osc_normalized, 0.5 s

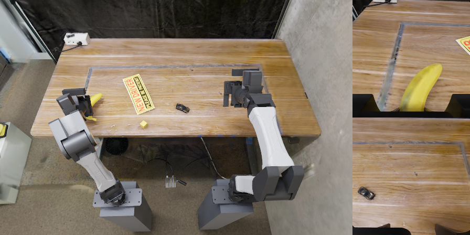R 333 -248 227, 73 1 -68, 1 -100 0, 74. L 430 442 47, 84 4 -53, 6 -100 1, 33. Camera -195 25 965, 52 -3 -85, -3 -100 2

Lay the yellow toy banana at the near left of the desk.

[0.000, 0.000, 0.000, 0.000, 0.000, 0.000, -1.00, -0.118, 0.167, -0.144, -0.003, 0.000, 0.095, 1.00]
